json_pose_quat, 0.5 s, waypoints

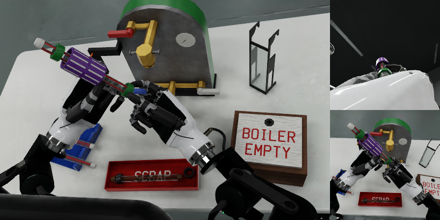R 321 -11 298, 14 44 89, 88 36 -32, 23, tips -42 127 187, -45 171 205, -49 122 152, -69 128 142, -89 134 133. L 318 21 339, -1 -64 77, 100 0 2, 13, tips 37 103 197, 40 153 209, 44 111 154, 66 116 149, 87 119 142. Camera 6 -209 714, 53 25 -81, 13 -97 -22
{"right": {"position": [0.321, -0.011, 0.298], "rotation": [0.823, -0.232, -0.058, -0.516], "gripper": 0.023, "thumb": [-0.042, 0.127, 0.187], "index": [-0.045, 0.171, 0.205], "middle": [-0.049, 0.122, 0.152], "ring": [-0.069, 0.128, 0.142], "little": [-0.089, 0.134, 0.133]}, "left": {"position": [0.318, 0.021, 0.339], "rotation": [0.668, 0.246, 0.233, -0.662], "gripper": 0.013, "thumb": [0.037, 0.103, 0.197], "index": [0.040, 0.153, 0.209], "middle": [0.044, 0.111, 0.154], "ring": [0.066, 0.116, 0.149], "little": [0.087, 0.119, 0.142]}}

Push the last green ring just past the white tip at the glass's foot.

{"right": {"position": [0.322, -0.009, 0.301], "rotation": [0.823, -0.229, -0.057, -0.517], "gripper": 0.006, "middle": [-0.049, 0.122, 0.151]}, "left": {"position": [0.316, 0.019, 0.338], "rotation": [0.665, 0.248, 0.234, -0.665], "gripper": 0.000}}
